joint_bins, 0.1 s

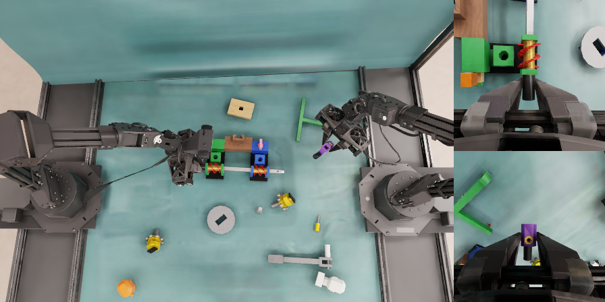R joints -53 -9 50 23 52 71, 147 -282 65, -21 21 -95, -75 -66 2, 22. L joints 21 5 38 -42 28 54, 81 84 54, -16 -48 -86, -99 3 17, 15. Camera -159 -6 1039, 28 2 -96, 1 -100 -1

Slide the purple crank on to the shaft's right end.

128 128 128 128 128 128 0 128 128 128 128 128 128 0
